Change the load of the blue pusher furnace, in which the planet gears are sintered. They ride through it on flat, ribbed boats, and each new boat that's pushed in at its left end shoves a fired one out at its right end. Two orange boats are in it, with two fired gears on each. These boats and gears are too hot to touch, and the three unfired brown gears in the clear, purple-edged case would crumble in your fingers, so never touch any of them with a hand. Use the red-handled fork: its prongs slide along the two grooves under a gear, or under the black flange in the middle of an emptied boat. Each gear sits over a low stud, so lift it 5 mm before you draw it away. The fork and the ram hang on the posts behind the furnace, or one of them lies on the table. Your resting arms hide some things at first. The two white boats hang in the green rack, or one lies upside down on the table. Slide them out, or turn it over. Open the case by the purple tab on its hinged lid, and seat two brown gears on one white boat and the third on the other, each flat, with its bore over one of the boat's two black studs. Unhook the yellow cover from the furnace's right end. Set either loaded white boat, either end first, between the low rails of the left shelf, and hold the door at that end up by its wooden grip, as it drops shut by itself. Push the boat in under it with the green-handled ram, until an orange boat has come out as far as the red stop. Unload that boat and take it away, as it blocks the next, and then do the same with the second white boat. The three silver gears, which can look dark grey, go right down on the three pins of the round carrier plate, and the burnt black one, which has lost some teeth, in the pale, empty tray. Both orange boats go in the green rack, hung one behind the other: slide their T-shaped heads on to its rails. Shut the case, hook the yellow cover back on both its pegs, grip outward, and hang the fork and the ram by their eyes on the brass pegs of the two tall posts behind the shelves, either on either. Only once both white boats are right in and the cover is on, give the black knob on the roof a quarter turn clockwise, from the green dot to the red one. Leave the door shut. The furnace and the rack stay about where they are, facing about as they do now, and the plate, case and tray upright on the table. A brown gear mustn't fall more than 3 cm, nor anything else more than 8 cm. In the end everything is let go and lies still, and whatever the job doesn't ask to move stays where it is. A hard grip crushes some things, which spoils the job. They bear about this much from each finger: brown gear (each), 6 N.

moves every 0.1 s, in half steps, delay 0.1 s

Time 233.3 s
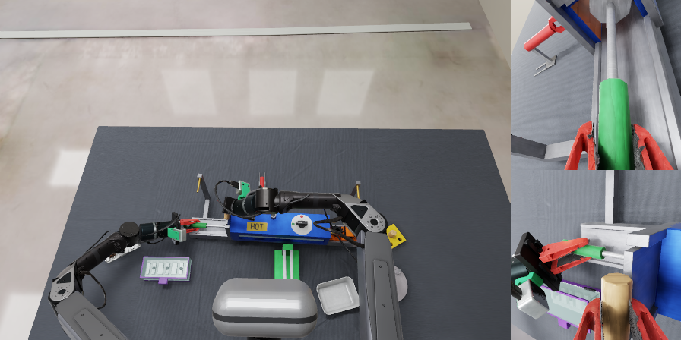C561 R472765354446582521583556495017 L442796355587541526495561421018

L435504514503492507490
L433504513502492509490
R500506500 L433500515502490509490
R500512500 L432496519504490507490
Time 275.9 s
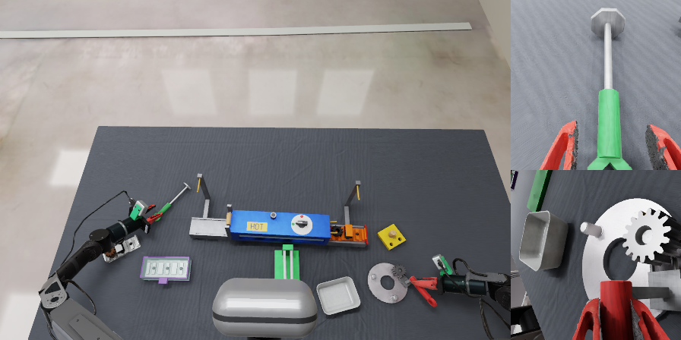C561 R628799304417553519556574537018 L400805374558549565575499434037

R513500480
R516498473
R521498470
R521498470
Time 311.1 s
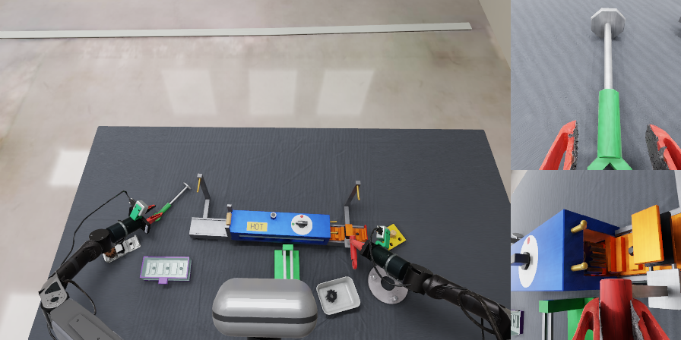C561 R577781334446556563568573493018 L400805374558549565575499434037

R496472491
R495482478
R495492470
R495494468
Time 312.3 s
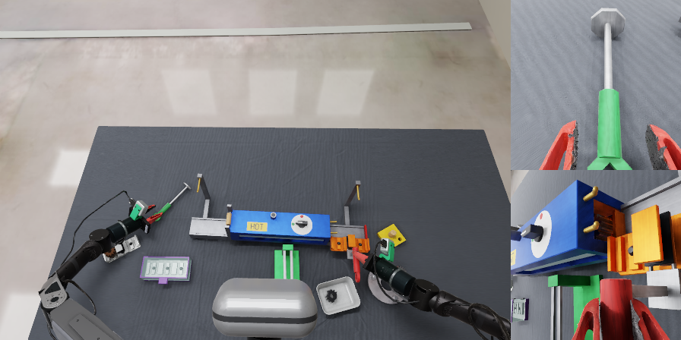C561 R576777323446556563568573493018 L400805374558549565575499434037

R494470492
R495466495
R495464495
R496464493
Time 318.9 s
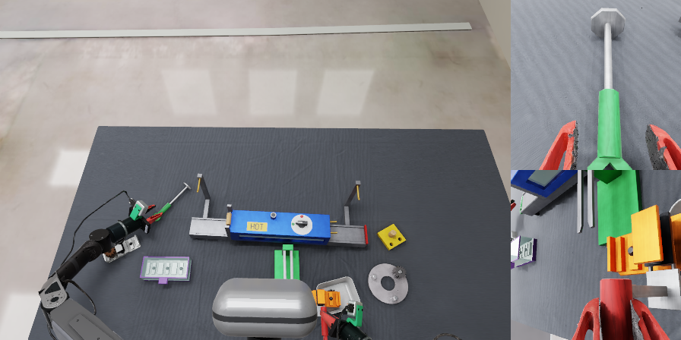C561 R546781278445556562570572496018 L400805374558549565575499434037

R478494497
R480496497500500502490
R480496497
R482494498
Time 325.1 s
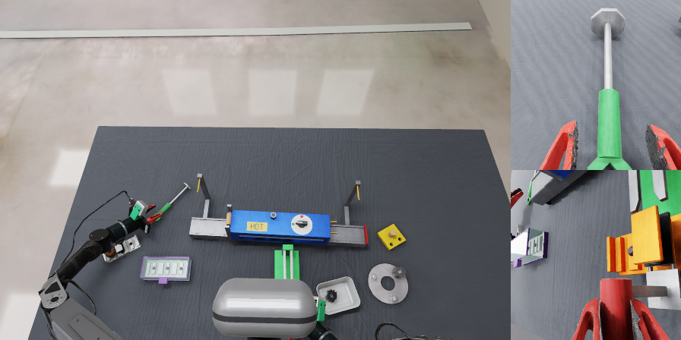C561 R521786282444555562569572498018 L400805374558549565575499434037

hold
hold
hold
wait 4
R498496501
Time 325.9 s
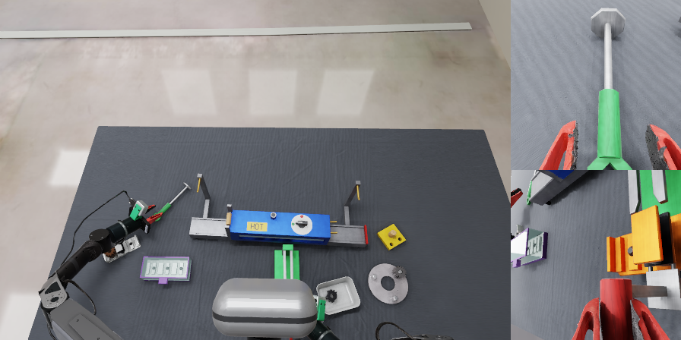C561 R522786283444555562569572498018 L400805374558549565575499434037

R495490503
R496492509
R497496514
R501500515
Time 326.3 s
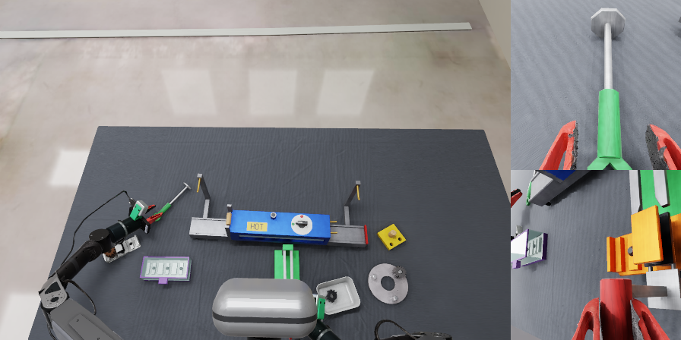C561 R521785284444555562569572498018 L400805374558549565575499434037

R503500515
R501500513
R501498515
R500500516
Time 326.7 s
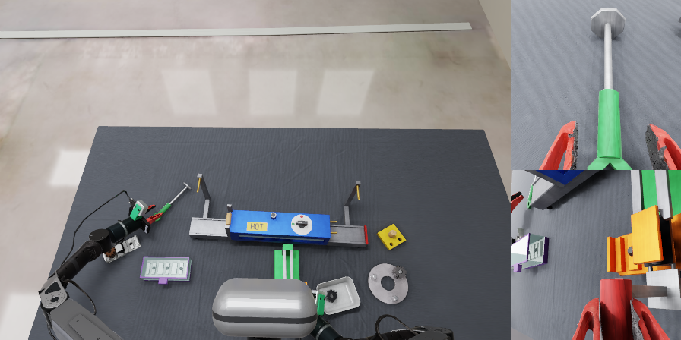C561 R521785287444555562569572498018 L400805374558549565575499434037

R499498520
R501498523
R501498523
R501500523
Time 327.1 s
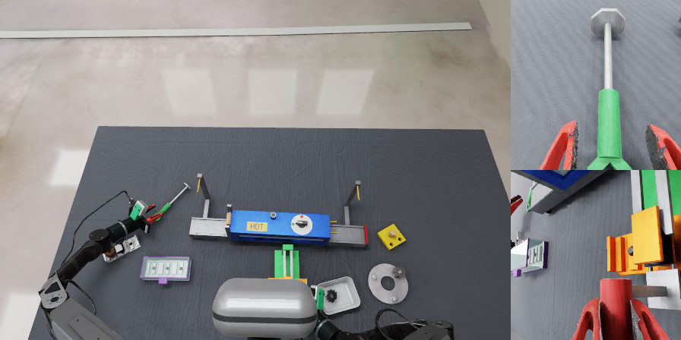C561 R521785290444555562569572498018 L400805374558549565575499434037

R501500523
R501500523
R501498523
R503498523
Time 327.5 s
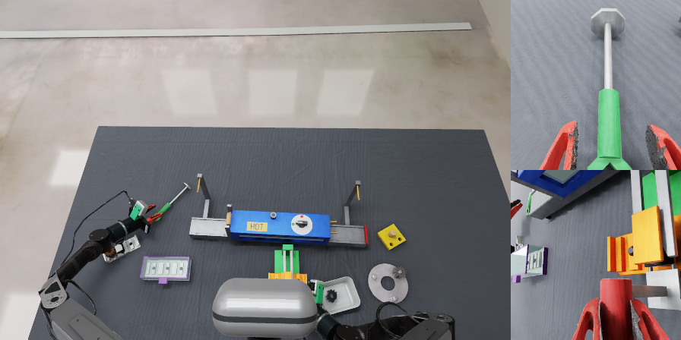C561 R521785294444555562569572498018 L400805374558549565575499434037

R501498523
R502500517
R501500513
R501500513
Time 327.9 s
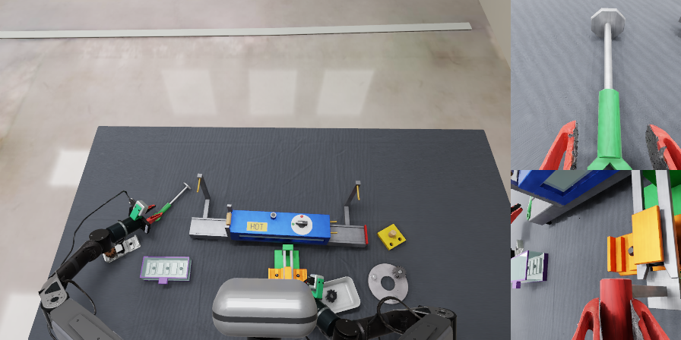C561 R521785298444555562569572498018 L400805374558549565575499434037

R502498517
R501498513
R502500509
R501502506
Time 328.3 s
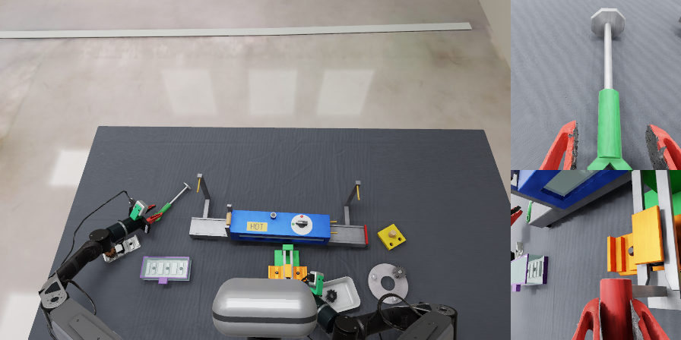C561 R521785300444555562569572498018 L400805374558549565575499434037

R502500509
R502500511
R502500509
R501500504
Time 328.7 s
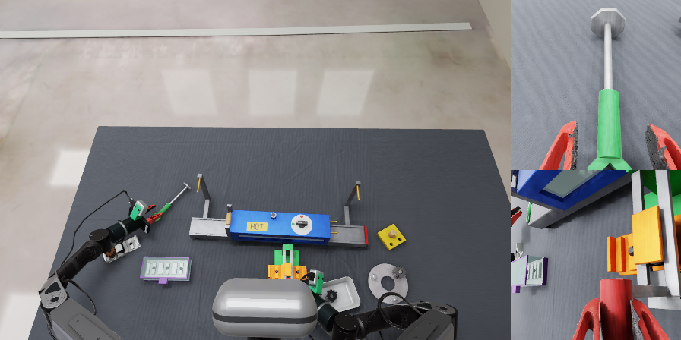C561 R522785301444555562569572498018 L400805374558549565575499434037

R502502500
R502506500
R502508500
R502508500
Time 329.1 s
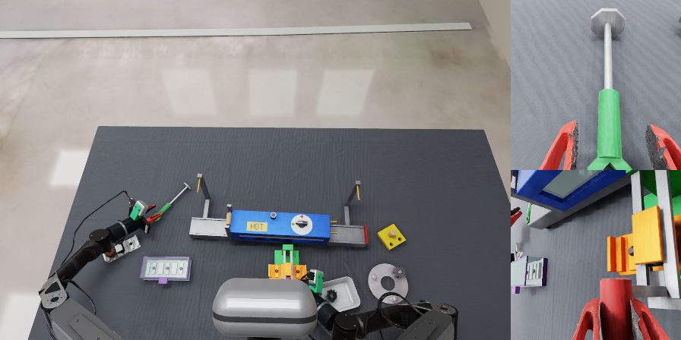C561 R522786301444555562569572498018 L400805374558549565575499434037

R502508500
R502508500
R502508499
R503506495
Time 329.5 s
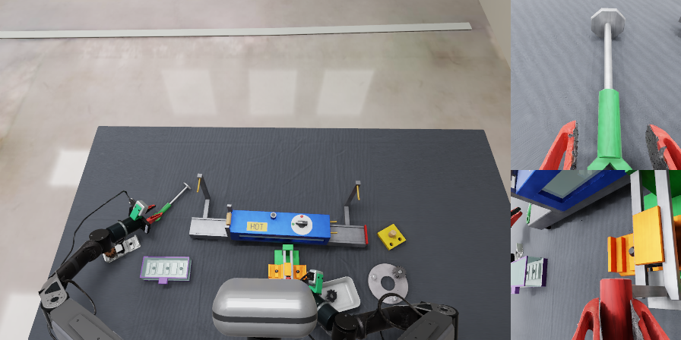C561 R521786301444554562569573498018 L400805374558549565575499434037

R501504494
R502504492
R500504490
R498504489
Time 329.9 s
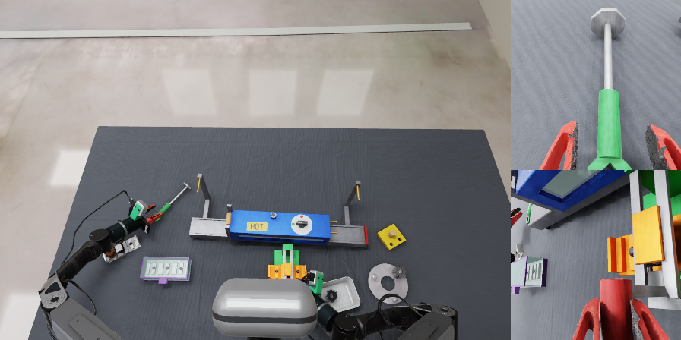C561 R522786301444554563569573498018 L400805374558549565575499434037

R498504489
R500504492
R499504494
R499504494
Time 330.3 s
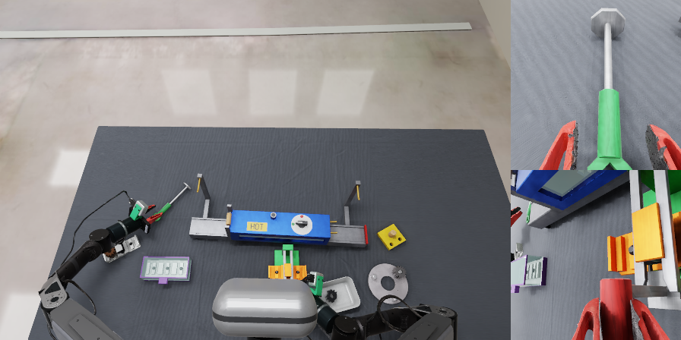C561 R521786300444554563569573498018 L400805374558549565575499434037

R499504494
R499504496
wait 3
R500504498
R502506500502502500490
R502508500
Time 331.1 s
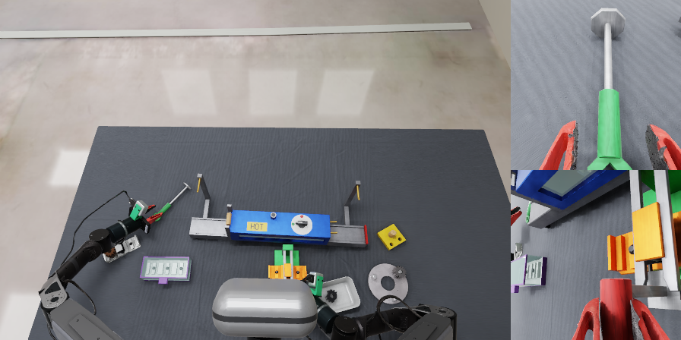C561 R521786300444554563569573498018 L400805374558549565575499434037

R504510501
R504512501
R504510499
R503506497
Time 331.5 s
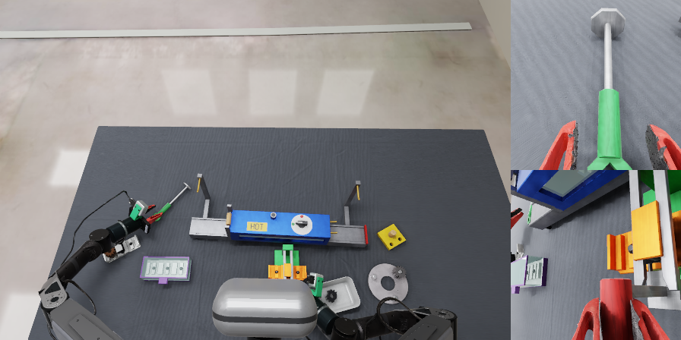C561 R521787300444553564568573499018 L400805374558549565575499434037

R502502499
R503502497
R503502495
R503504497
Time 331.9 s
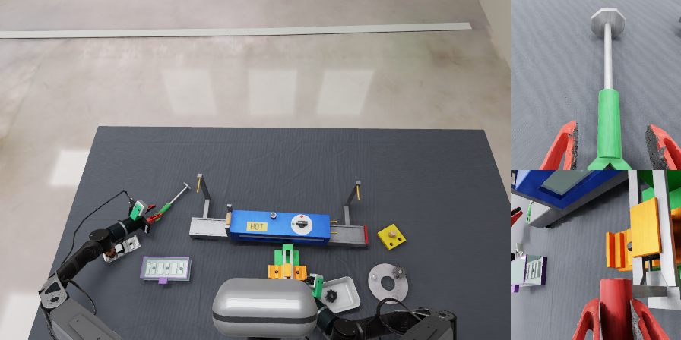C561 R521787299444553564568573499018 L400805374558549565575499434037

R502504500
R502504500
R502504500
R502504500
R501502502
R501502502
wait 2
R500502498
R501502496
R499500496
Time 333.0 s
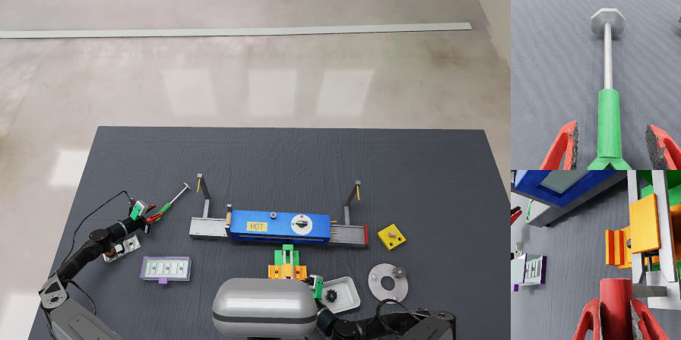C561 R521787298444554563569573498018 L400805374558549565575499434037

R499500496
R499500494
R500500492
R500498490
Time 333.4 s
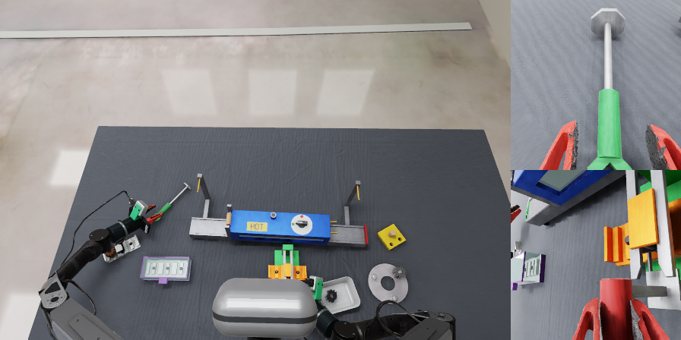C561 R521788297445554563569573498018 L400805374558549565575499434037

R500498490
R500498490
R500498490
R498496489
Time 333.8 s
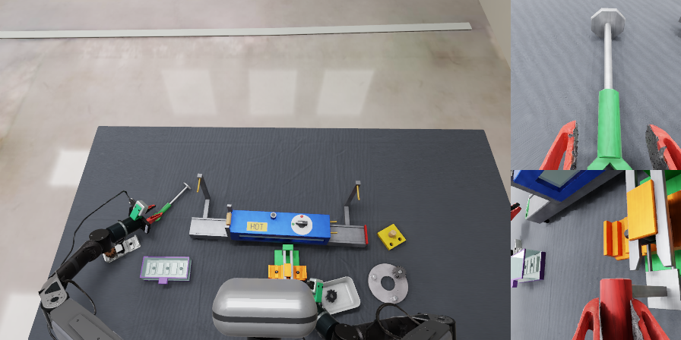C561 R521788295444554563569573498018 L400805374558549565575499434037

R498496489
R498496489
R500498490
R500498490
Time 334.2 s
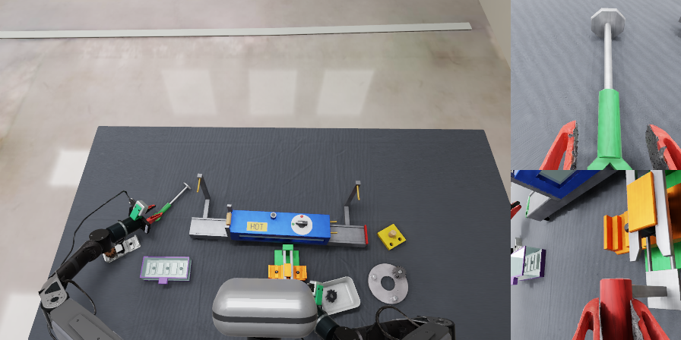C561 R521788294445554563569573498018 L400805374558549565575499434037

R500498490
R500496490
R498496489
R498498489
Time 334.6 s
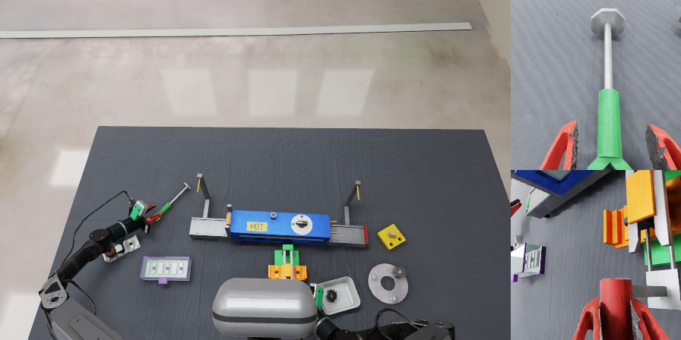C561 R521788292445554563569572499018 L400805374558549565575499434037

R498498489
R500498484
R499496477
R500498473
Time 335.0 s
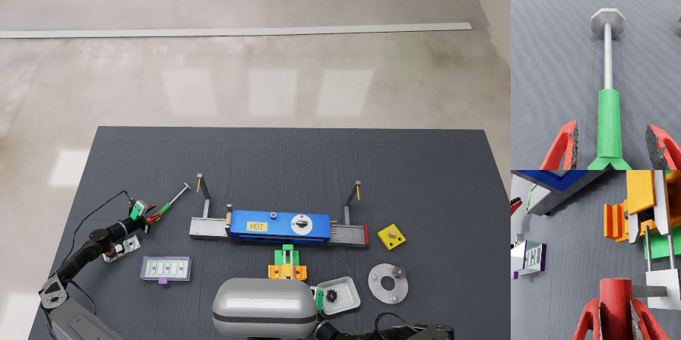C561 R521788289445554564569572499018 L400805374558549565575499434037

R498498475
R497498485
R497496485
R500496484
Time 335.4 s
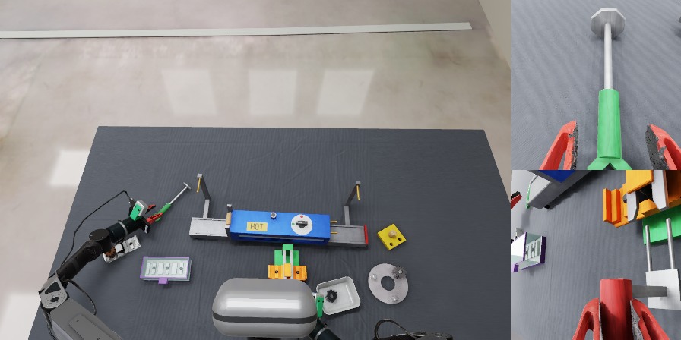C561 R521788285445554564569572499018 L400805374558549565575499434037

R500498482
R501490486
R501480488
R499474494
